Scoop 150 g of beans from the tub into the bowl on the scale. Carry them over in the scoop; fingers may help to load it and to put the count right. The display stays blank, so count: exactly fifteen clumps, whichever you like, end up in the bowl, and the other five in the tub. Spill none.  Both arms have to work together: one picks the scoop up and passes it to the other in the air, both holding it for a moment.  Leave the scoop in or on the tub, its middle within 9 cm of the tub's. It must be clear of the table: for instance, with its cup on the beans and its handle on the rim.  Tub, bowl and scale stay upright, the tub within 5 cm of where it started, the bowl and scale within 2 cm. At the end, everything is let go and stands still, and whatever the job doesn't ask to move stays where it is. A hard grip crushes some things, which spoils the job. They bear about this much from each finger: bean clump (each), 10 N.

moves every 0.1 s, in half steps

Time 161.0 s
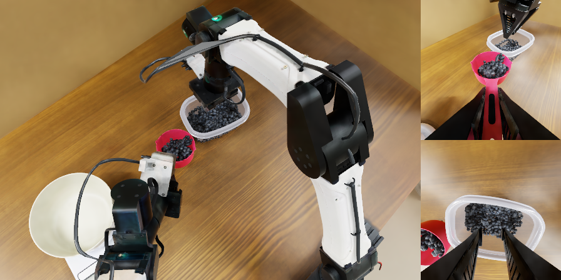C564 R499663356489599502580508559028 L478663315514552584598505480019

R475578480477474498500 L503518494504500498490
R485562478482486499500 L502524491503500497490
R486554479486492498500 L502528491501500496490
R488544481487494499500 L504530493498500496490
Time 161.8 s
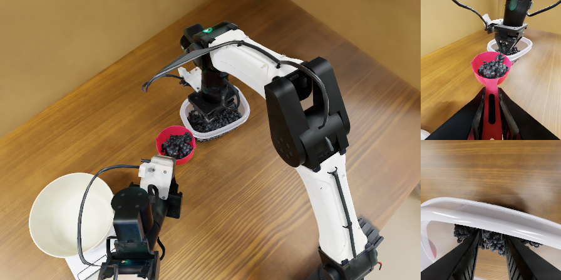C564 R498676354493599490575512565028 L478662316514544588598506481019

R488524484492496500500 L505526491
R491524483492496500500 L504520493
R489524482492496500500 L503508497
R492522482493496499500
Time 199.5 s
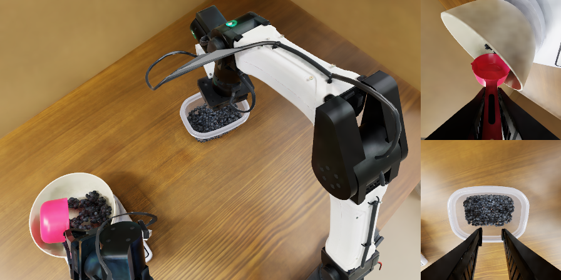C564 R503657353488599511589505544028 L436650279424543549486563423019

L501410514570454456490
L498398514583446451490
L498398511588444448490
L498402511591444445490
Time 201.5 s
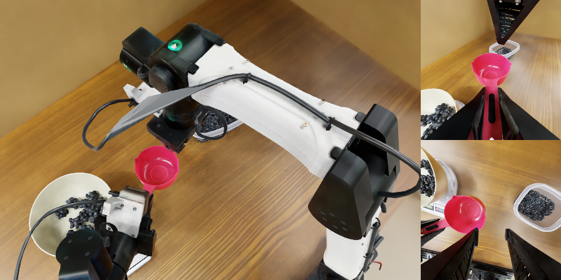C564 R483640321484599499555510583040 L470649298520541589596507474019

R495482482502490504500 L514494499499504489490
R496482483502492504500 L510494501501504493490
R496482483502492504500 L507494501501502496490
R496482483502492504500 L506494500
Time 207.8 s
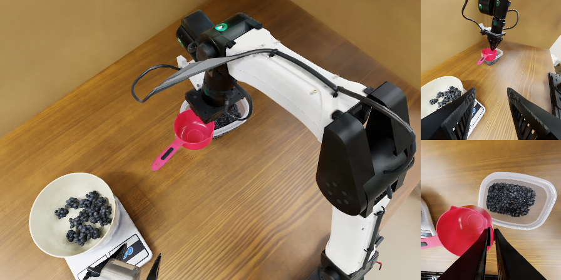C564 R499651343483599502582512556004 L474629270525536590596505471051

R580490611507564498497 L500538492490496499500
R564486591507552498497 L500536492490496499500
R547484573508540500497 L500536492490496499500
R527480544508526500497 L498526496493498499500
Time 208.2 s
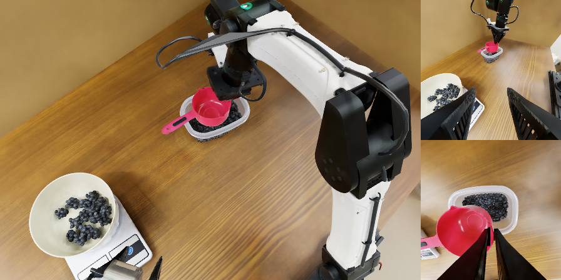C564 R507653355485599506593512536004 L474632269524538589596505472051

R517480529507516498497 L499518499
R511478524507512498497 L499512499
R510478525508510500497 L500508500
R509480522508510500497 L499506501
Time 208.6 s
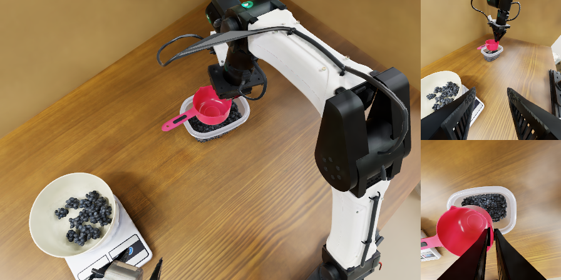C564 R508652355485599507594512533004 L474633268524539589596504472051

R509480522507508498497 L499504501
R509482519507508498497
R506488514506504500497
R506498505
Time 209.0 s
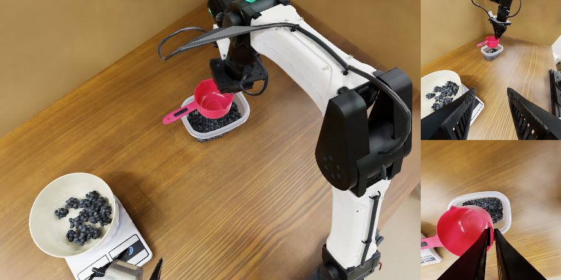C564 R509650358486599510595510531004 L474634269524540588596504472051

hold
hold
hold
hold
R499510499
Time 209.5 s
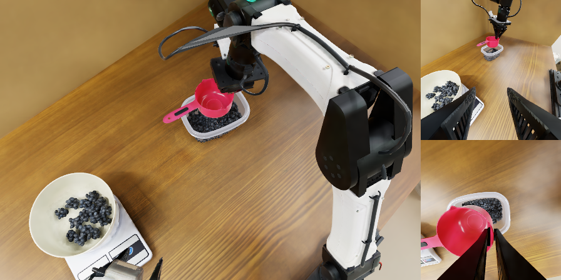C564 R509650359486598511595510531004 L474634269524540588596504472051

R499524499500502500497
R502544491
R506562484494502497497
R508562483494502497497
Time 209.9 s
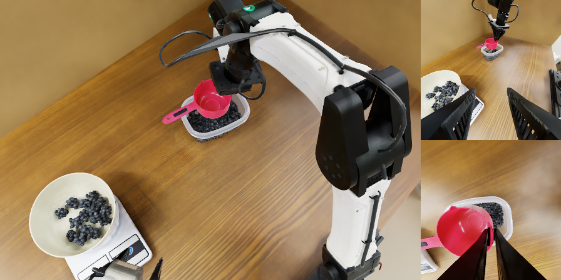C564 R508654360485598513595511530004 L474634269524540588596504472051

R508554483494502497497
R508546483494502497497
R508542483494502497497
R508540483494502497497
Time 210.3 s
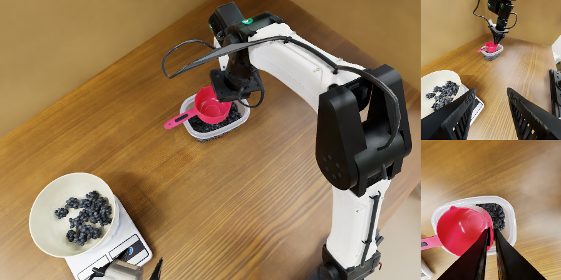C564 R508661360484598514595511530004 L474634269524540588596504472051

R506536484494502497497
R506528484494500497497
R505522486494500497497
R505520486494500497497
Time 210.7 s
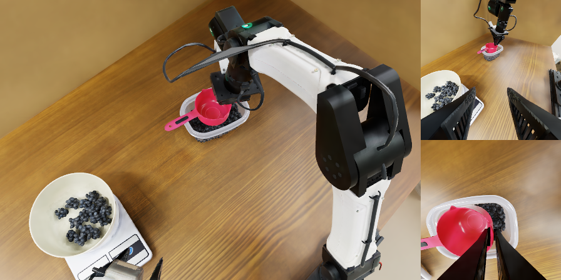C564 R508663360484598514595511529004 L474634269524540588596504472051

R506520487494500497497
R506520487494500497497
R506520487494500497497
R505516488494500497497
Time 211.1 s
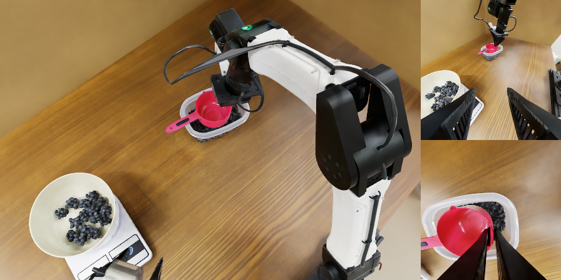C564 R509664359485598513595511529004 L474634269524540588596503472051

R502510491
R501508496
R501506496
R501504496
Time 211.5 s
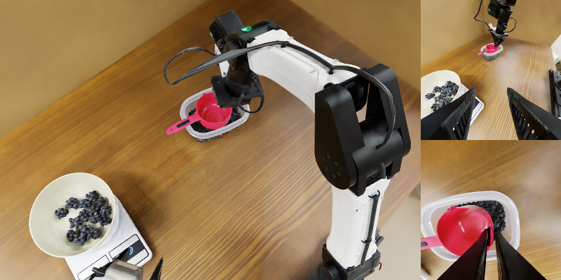C564 R509665358485598512595511529004 L474634269524540588596503472051

hold
hold
hold
R500500497499500501521
R500500497499500501521
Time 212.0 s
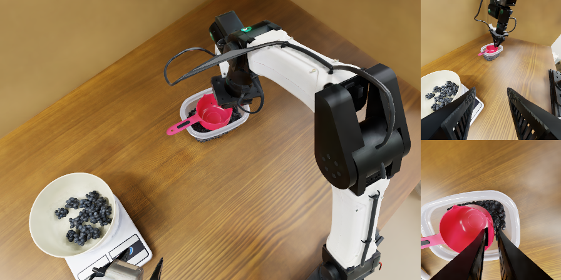C564 R509665358486598512595510529017 L474634269524540588596503472051

R500500497500500500514
hold
hold
hold
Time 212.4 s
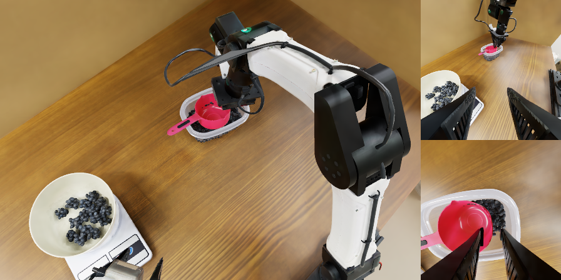C564 R509665358486598511595510529024 L474634269524540588596503472051

R501482499
R503466497
R517426499
R526386510507500504500
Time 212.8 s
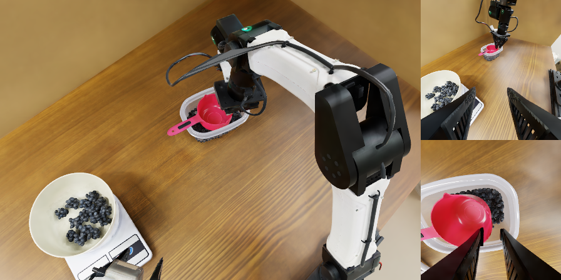C564 R512664354490599504596509527024 L474634269524540588596503472051

R553376543516500509513
R577384567522498512513
R572414560519494509509
R552438544515490508500
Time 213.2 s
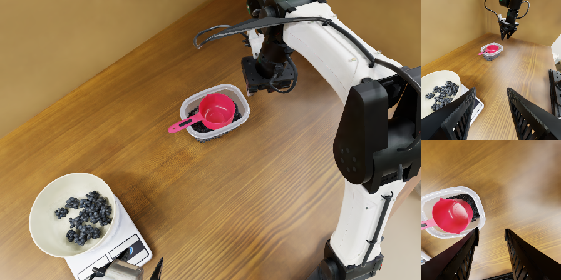C564 R526653361489599507597509522039 L474634269524540588596503472051

R515452528515486508500
R494458522513486506500
R488460516513490506500
R488460516513492506500
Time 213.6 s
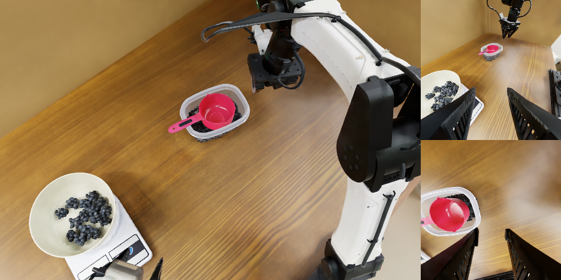C564 R528652361488599507596510525039 L474634269524540588596503472051

R488462513512494505500
R488462513512494505500
R489466512512494505500
R493474507507496504500
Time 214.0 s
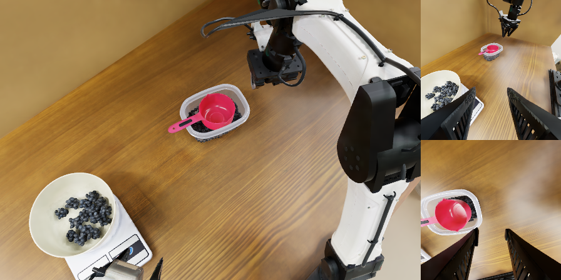C564 R527649363487599509596510527039 L474634269524540588596503472051

R496482504506498503500
R497490503
hold
hold
